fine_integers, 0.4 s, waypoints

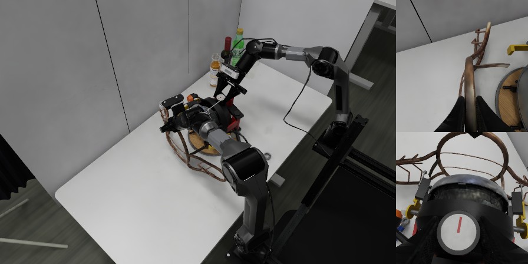R 404 -32 224, 5 80 -60, 100 -9 -4, 42. L 458 173 206, 60 -16 -78, -28 -96 -2, 12. Camera -79 637 1054, 41 -46 -79, -74 -67 0
40365,-3238,22365,-17569,-15744,-8372,4203,45776,17269,20560,28646,-4141,10034,1175

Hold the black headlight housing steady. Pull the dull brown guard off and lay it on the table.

40364,-3237,22365,-17542,-15831,-8405,2530,46081,16900,22631,28158,-3924,10864,0
